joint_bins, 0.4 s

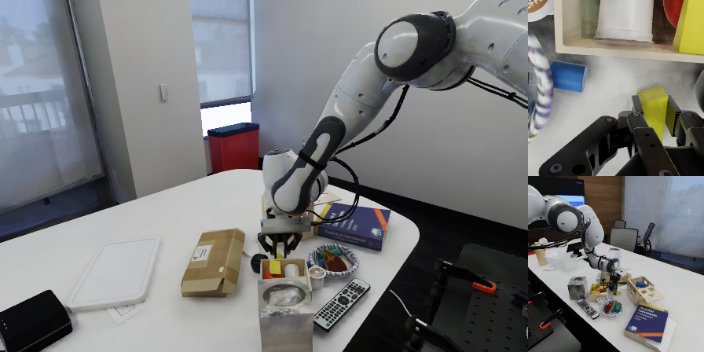R joints -21 61 12 -94 -24 152 53, 629 -94 27, -1 1 -100, 74 67 0, 25. Camera 158 544 616, 59 -72 -37, -78 -63 -3

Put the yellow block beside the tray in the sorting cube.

123 108 133 113 129 122 128 0
